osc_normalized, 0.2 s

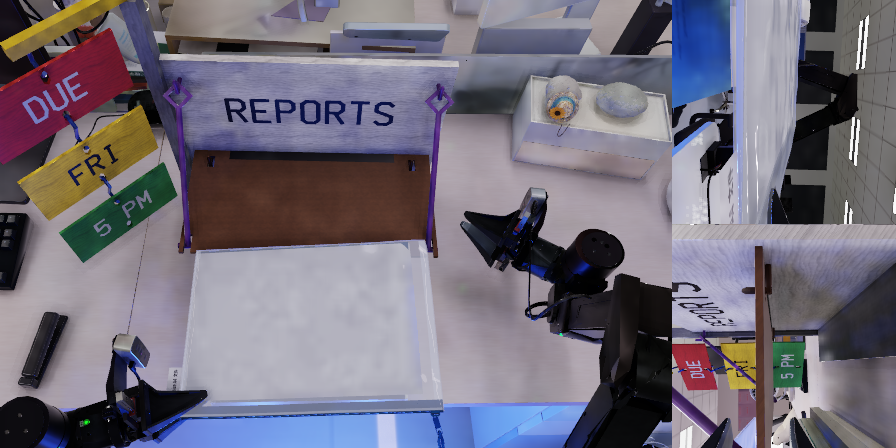R 427 -282 129, 61 79 -3, -1 -3 -100, 27. L 182 127 176, 19 -98 0, 3 1 100, 7. Camera 6 -6 899, 49 -7 -87, -10 -99 3

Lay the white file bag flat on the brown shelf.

[0.000, 0.000, 0.000, 0.000, 0.000, 0.000, 0.36, 0.003, 0.001, -0.002, 0.001, 0.003, 0.010, 1.00]
